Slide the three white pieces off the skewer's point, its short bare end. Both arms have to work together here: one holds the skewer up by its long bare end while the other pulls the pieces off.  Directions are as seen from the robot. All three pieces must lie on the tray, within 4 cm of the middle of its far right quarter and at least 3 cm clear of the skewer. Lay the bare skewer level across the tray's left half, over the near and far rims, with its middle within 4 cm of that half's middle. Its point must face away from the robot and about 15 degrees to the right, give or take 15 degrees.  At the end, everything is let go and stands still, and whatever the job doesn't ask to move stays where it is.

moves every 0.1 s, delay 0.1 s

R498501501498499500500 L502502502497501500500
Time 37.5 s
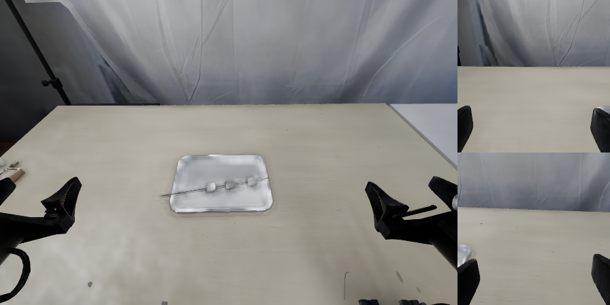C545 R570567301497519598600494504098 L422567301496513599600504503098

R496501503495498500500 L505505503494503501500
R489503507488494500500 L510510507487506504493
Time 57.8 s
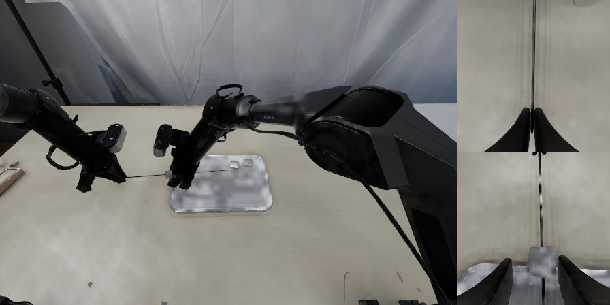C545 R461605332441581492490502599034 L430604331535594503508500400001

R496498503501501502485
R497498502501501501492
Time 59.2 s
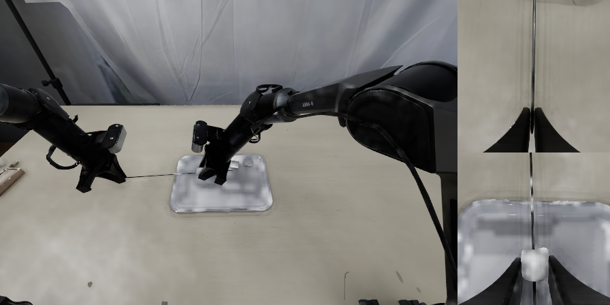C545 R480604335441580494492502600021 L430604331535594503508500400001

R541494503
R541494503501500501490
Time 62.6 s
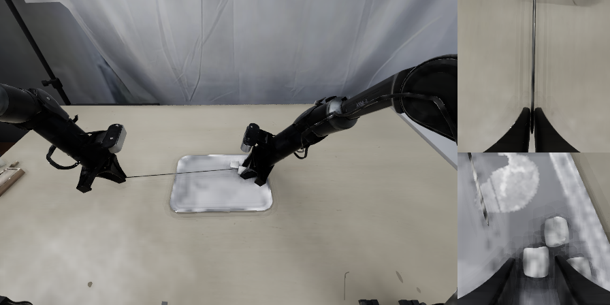C545 R509611343442580512522501598033 L430604331535594503508500400001

R510443497501501501500 L508500494500493500499
R529443492500506501505 L517500487500485500499
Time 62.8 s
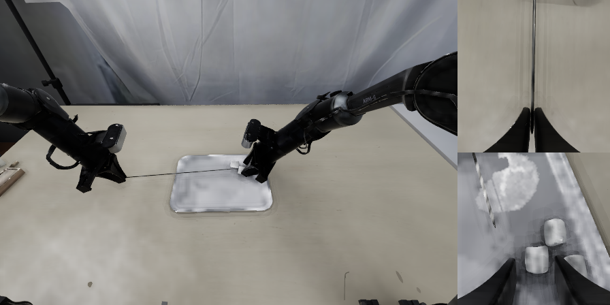C545 R510605343442581513523501597033 L430604331535594503509500400001

R546452488500511501505 L526500481499479500499
R562468482499515500509 L533499476499473499499
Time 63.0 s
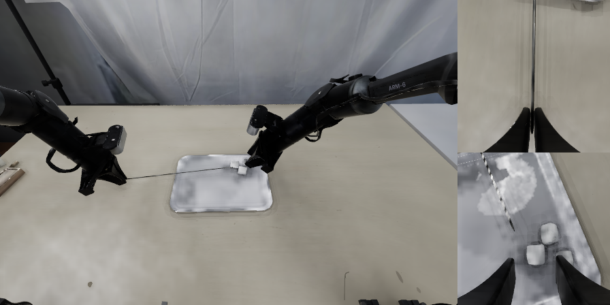C545 R514596342442580516527500596036 L432604328534594506517500401001

R568480478498517500506 L535499475500470499499
R567485477498516500508 L536499474500468499499
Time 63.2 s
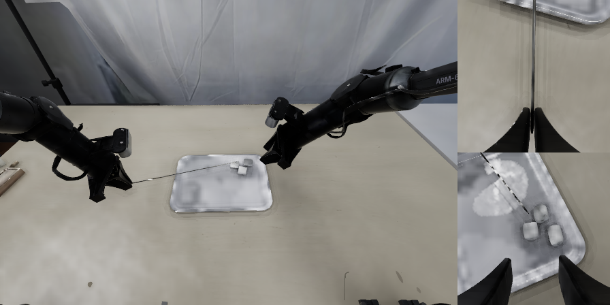C545 R524591340444580521536501593041 L438604324532594510530500405001

R564486478499516500505 L536499475500467499499
R550488483500512500505 L535498475500467499499
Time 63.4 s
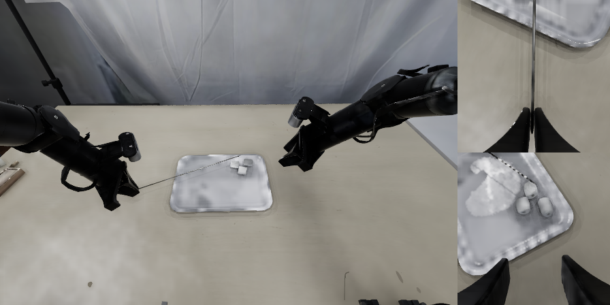C545 R535589337446580526545502589046 L444603319530594515545499411001

R537490486500509500500 L534498475500467499499
R520493491500504500500 L533499474500467500499
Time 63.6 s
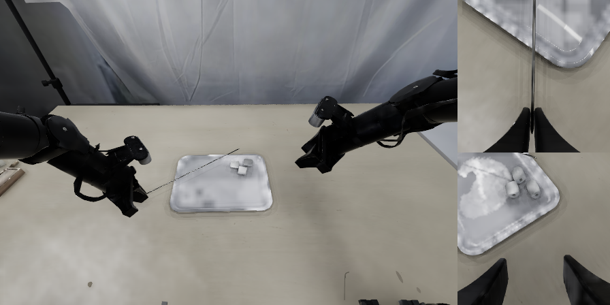C545 R544587334448580530552501585049 L450603315527594519560499420001

R509495494 L532499474501467500499
R503497496 L530500476501469499499
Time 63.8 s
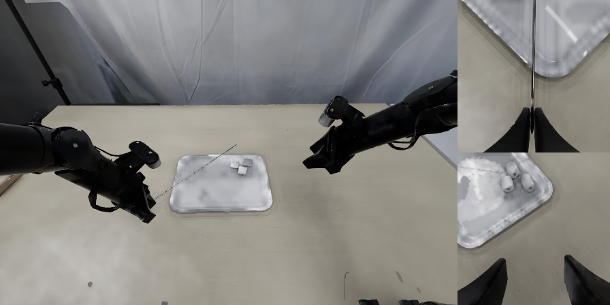C545 R547586334449580532554501584049 L456603310522595523573499431001

R502497496 L528500478502470499499
R502497496 L522504483501476499499
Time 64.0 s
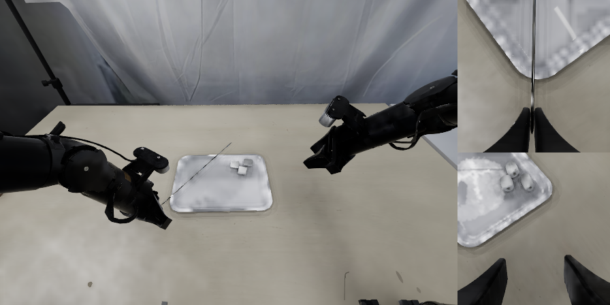C545 R547586333449580532555501584049 L460603306517595526583501444001

R501497497 L516508488501482499499
R501497497 L510514492501489499499
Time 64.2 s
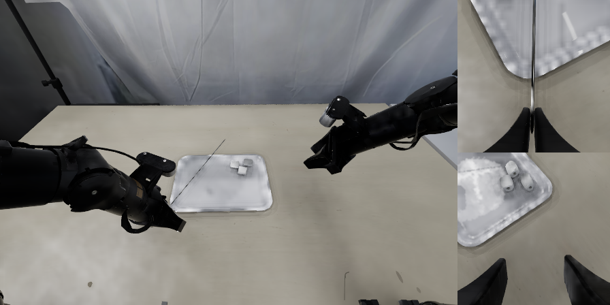C545 R547586333449580532555501584049 L464603304513594530589502455001

R501497497 L506519493500493500499
R501497497 L504521496500496500499
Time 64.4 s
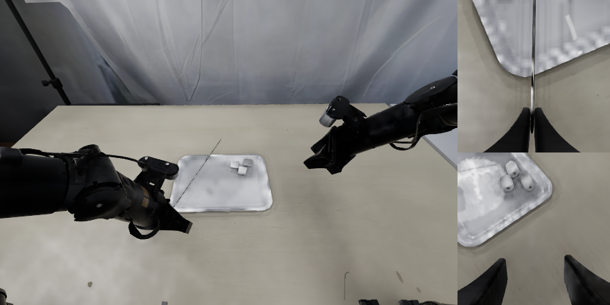C545 R547586333449580532555501584049 L465604303512594531592501461001

R501497497 L503521497
R501497497 L502520498
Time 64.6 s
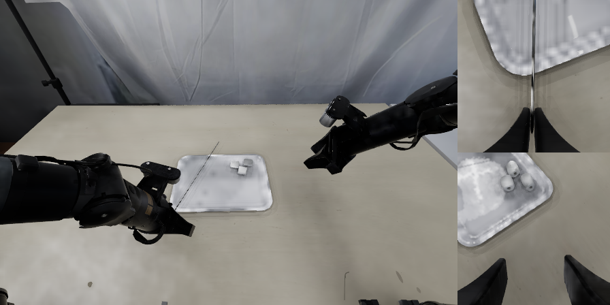C545 R547586333449580532554501584049 L466606302511594532593502463001

R501498498 L501519498
L501513498500501499517
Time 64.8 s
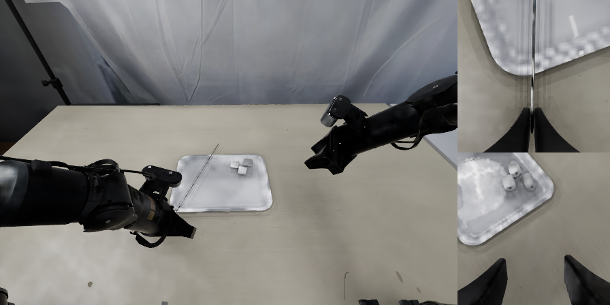C545 R547586333449580531554501584049 L466610303510594532593502464001

L501508497499501499517
L501505497499501500512
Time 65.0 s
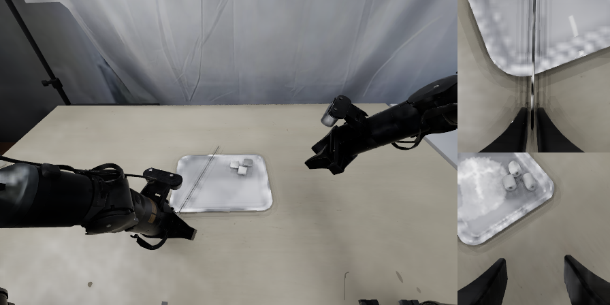C545 R547586333449580531554501584049 L466611303511594532593502464011

L500505497
L500505497
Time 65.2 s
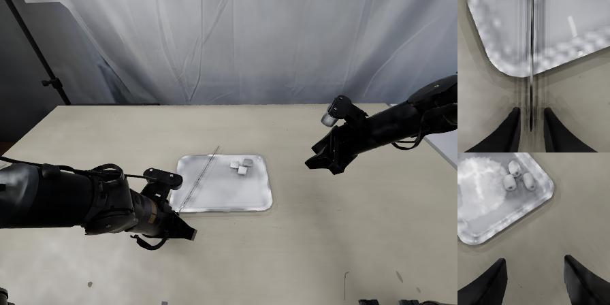C545 R547586333449580531554501584049 L466611303511594532593502464017

L500505497
L500504497
L500496496
L500488496
L495472496500500500500
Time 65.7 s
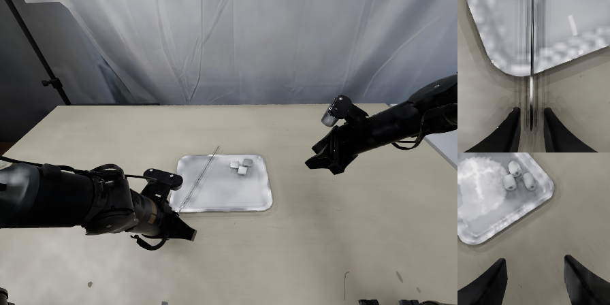C545 R547586332449580531554501584049 L466611302511594532593502463017

L491459496
L475459497504499498513
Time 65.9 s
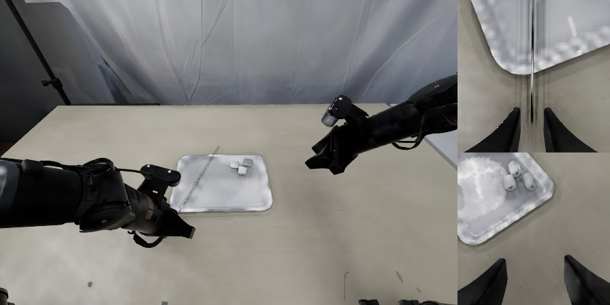C545 R547586332449580531554501584049 L466606302511594533593502463017

L459464498506499497513
L452472500507499497514
